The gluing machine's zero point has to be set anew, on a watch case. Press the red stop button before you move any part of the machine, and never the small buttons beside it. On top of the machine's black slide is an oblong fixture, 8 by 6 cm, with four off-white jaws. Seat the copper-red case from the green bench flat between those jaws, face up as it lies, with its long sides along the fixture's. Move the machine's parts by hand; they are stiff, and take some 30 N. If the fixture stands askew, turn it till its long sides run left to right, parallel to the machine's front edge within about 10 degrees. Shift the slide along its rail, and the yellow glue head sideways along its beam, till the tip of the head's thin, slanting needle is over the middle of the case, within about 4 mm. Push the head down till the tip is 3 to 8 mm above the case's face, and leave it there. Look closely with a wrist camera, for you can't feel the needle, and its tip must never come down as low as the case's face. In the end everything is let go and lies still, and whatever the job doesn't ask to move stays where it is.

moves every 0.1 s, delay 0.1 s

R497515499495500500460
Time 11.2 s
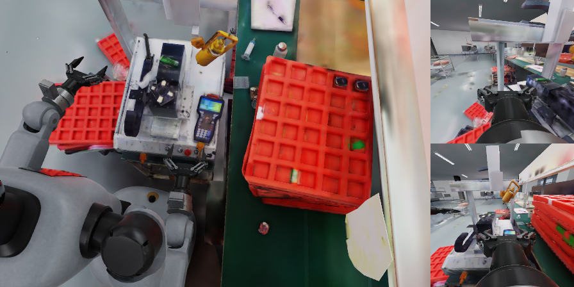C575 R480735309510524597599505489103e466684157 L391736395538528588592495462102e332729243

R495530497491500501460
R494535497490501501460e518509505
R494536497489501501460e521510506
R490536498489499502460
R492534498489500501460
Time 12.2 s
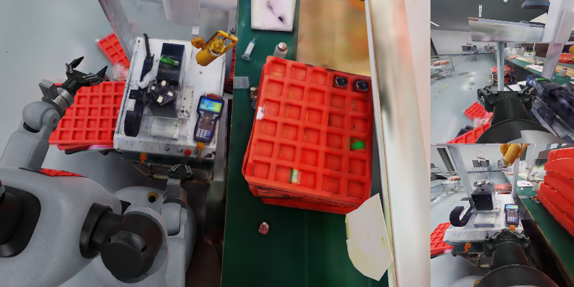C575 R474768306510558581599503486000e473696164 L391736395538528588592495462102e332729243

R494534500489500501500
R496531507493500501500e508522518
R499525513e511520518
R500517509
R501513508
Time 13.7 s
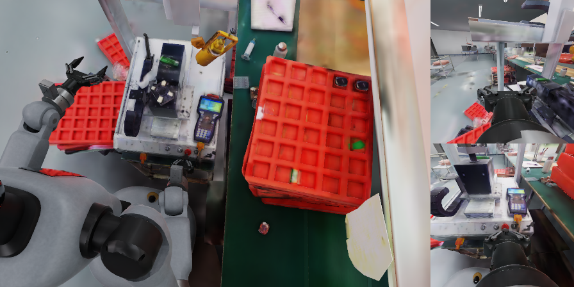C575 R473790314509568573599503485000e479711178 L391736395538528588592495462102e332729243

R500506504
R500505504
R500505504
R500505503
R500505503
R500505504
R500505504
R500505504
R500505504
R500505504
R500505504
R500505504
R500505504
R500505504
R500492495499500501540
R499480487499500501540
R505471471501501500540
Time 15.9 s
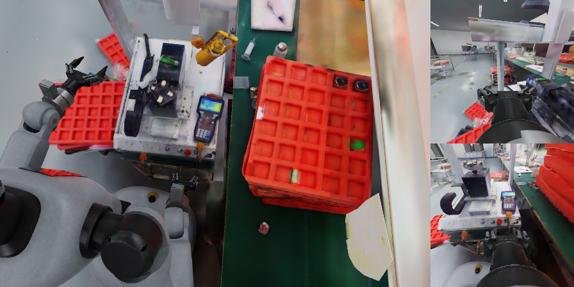C575 R478777296512567574598503481060e482691162 L391736395538528588592495462102e332729243

R509493477499502500500
R513489473501502500500
R514489467501502499500
R510495476
R511495478499502500500
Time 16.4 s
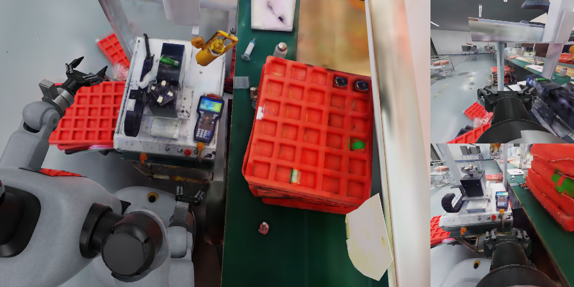C575 R483773282515566574597503477060e482674155 L391736395538528588592495462102e332729243

R517492474499503500500
R519492468499503500500
R513494479
R515496479499502500500
R520494475499503500500
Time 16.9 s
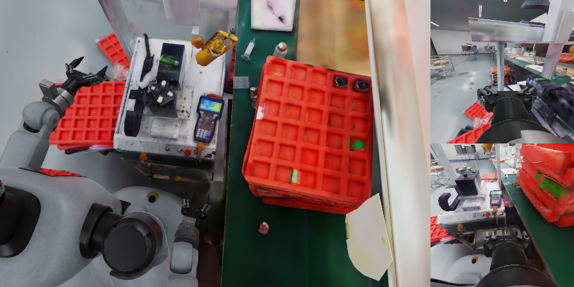C575 R490769271518566573596503473060e482661152 L391736395538528588592495462102e332729243

R523495469498503499500
R515497478
R516498479499503500500
R521495476500504500500
R526496469499504500500
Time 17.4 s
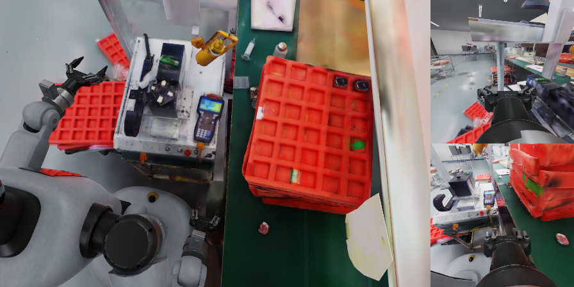C575 R499766260522566572595503468060e481650151 L391736395538528588592495462102e332729243

R517498478
R520498480498502499500e482492497
R525496479499503500500e478493497
R532497474498505499500
R522498482498503499500
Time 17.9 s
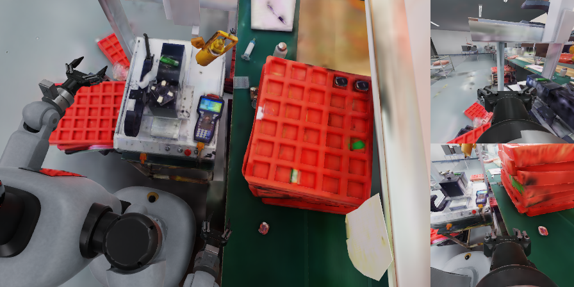C575 R510764250525567570593504463060e475643150 L391736395538528588592495462102e332729243

R522498485498502500500e487500498
R528498484498503501500e484503498
R537497481497504500500
R524498489
R523499490498502500500e492508499
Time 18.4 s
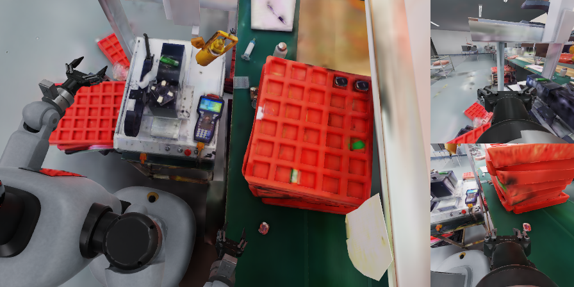C575 R523763242528570566591503458060e472642150 L391736395538528588592495462102e332729243

R529500488497503501500e491512498
R536498488498504500500
R525498492
R520499493498501500500e496511499
R519500494e493514499
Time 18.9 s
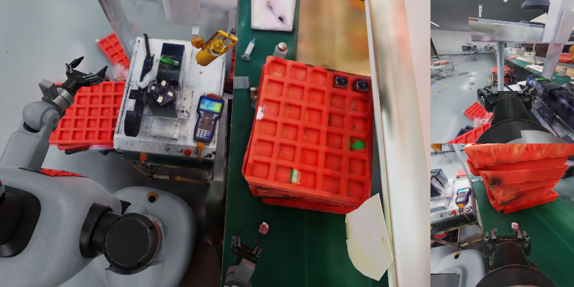C575 R535763236528573562589503455060e471645149 L391736395538528588592495462102e332729243

R520498495499502499500
R515500494
R512499496
R510500497500501500500e496510500
R509500498e493512500
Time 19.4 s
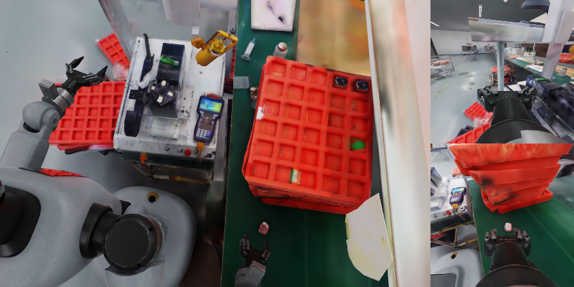C575 R542762234530574560588502453060e471648149 L391736395538528588592495462102e332729243

R509499498499501500500
R509499497
R508499498500501500500
R505500498e496507500
R502500499e495507500
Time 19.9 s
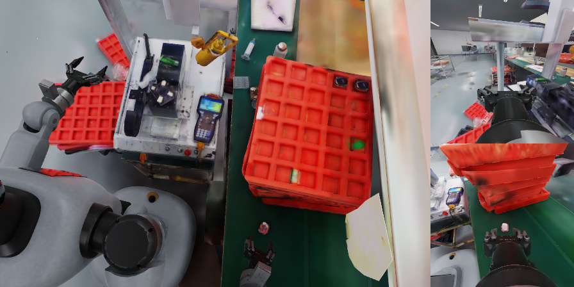C575 R545762233531574559588502452060e470651149 L391736395538528588592495462102e332729243

hold
hold
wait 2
R504511506499501500500
R507520511500502500500
R504516513
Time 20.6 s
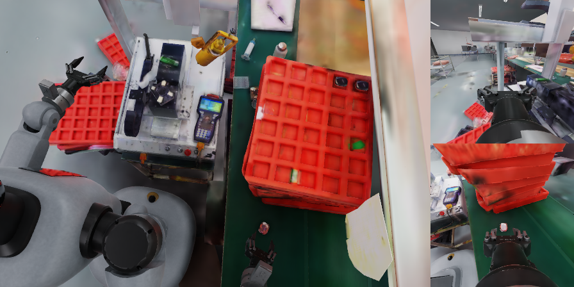C575 R547766235532574559587502450060e470655150 L391736395538528588592495462102e332729243

R503515508
R504515507499501500500
R503514508
R501510507
R501509504
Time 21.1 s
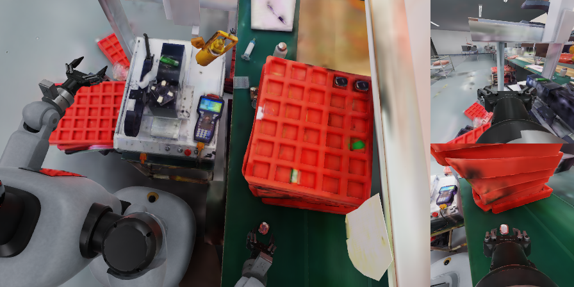C575 R549772238533574558586502449060e473662151 L391736395538528588592495462102e332729243

R501508502
R500508503
R500508503
R500507502
R500506501
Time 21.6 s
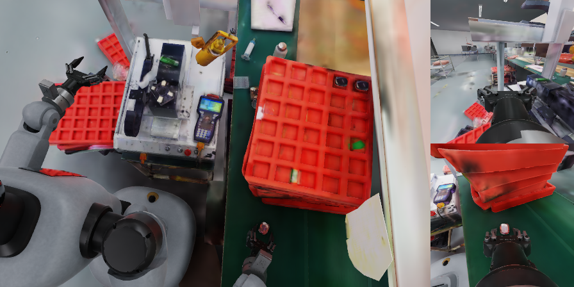C575 R549775239533575558586502449060e475665151 L391736395538528588592495462102e332729243

R500504501
R500501502
hold
hold
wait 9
R499501500500500501460
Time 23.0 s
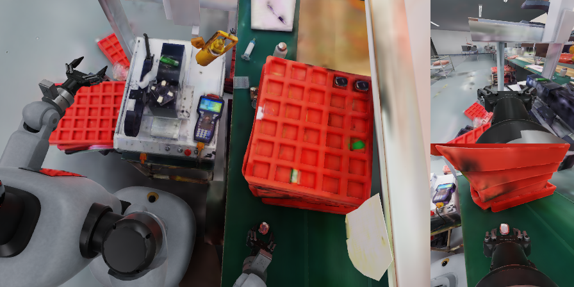C575 R550776240533574558586502449060e476666152 L391736395538528588592495462102e332729243

R499501500500500501460
R499499498500500500460
R499499497500500500467
R499500498500500500467
R499500498500501500467
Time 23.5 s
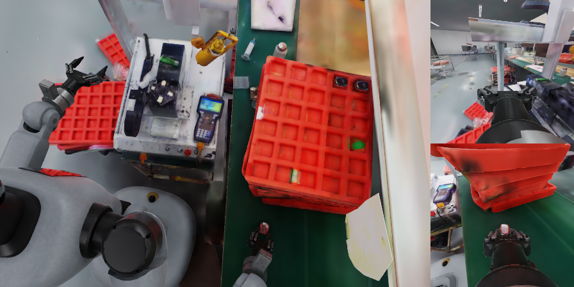C575 R550776240533574558586502449035e476665152 L391736395538528588592495462102e332729243

hold
hold
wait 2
R493481501500499500490
R487464502500498500490
R477469506502496499490
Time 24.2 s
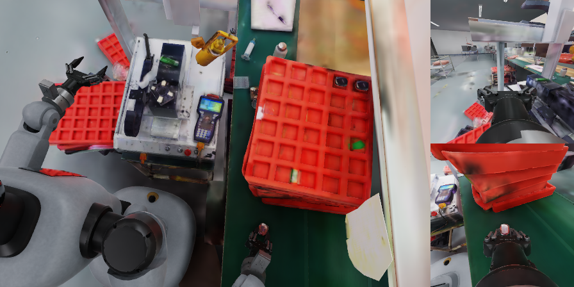C575 R547770239532575558586502450035e473662151 L391736395538528588592495462102e332729243

R468484509503494499490
R463493509503494499490
R475495506502496499490
R475496506502496500490
R470495508502495499490
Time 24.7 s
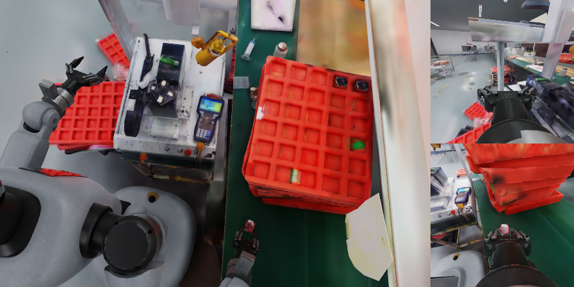C575 R534765242528572563590502457035e466655149 L391736395538528588592495462102e332729243

R463495509503494499490
R474496507502496500490e498488499
R476496509502496500490e503488500
R471493515503494499490
R466493518503493499490
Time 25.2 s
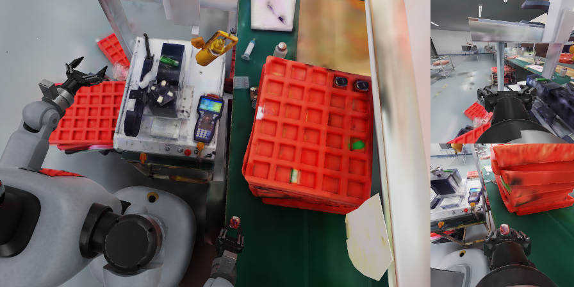C575 R519764246524569568594502465035e463650149 L391736395538528588592495462102e332729243

R478494512502496500490
R481493516502495500490
R478491523501493499490e513495500
R475488529502492500490e517496500
R481491521501493501490
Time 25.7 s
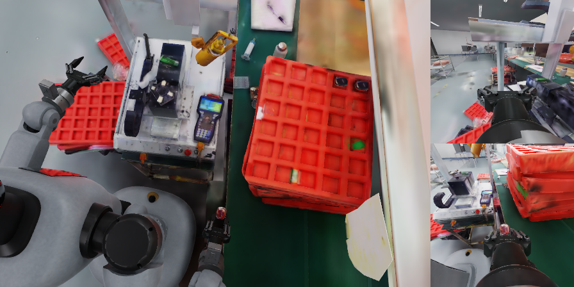C575 R506760256516567573597503477035e465648149 L391736395538528588592495462102e332729243

R485491521501494500490
R484489527501492500490
R482486534502491500490
R488489526502494499490
R489489526501494499490e506514501
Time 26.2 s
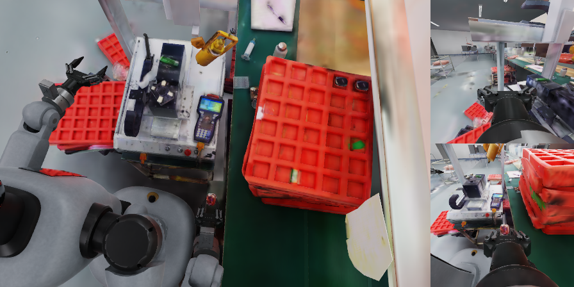C575 R499756266508567574599503487035e471649149 L391736395538528588592495462102e332729243

R486489530501492500490e510519502
R485483538503491500490
R490488526502494499490
R489488526502494499490
R486488529501493500490
